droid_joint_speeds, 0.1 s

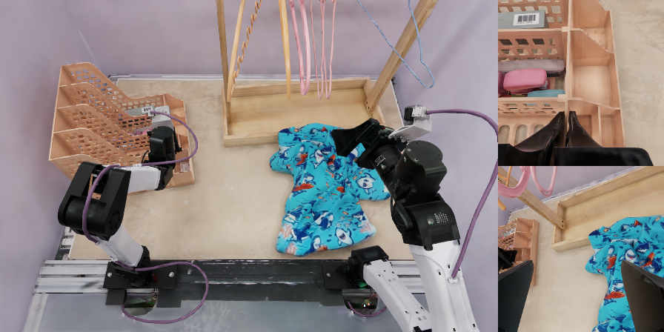R joints 11 38 58 -31 -2 30, 245 -233 355, 96 21 -19, 9 -87 -49, 87. L joints -14 96 36 37 -24 -9, 424 271 88, 91 20 -35, 21 -98 -2, 2. Camera -159 6 953, 48 0 -88, 0 -100 0

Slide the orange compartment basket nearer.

[0.00, 0.00, 0.00, 0.00, 0.00, 0.00, 0.00, -0.01, -0.16, -0.17, 0.03, 0.04, 0.01, 1.00]
